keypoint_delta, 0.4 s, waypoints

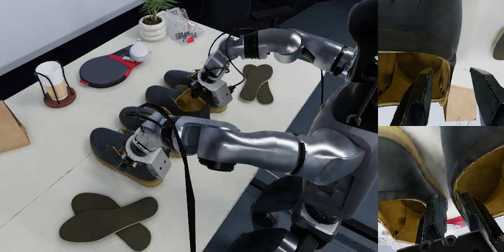R 25 588 702, -31 89 33, -67 4 -74, 21. L -158 589 442, -50 84 22, -40 0 -92, 38. Camera 662, 0 72 69, 100 0 0

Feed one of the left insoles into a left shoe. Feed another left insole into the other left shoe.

R524429471512501512487501484 L541435484497499498501499506
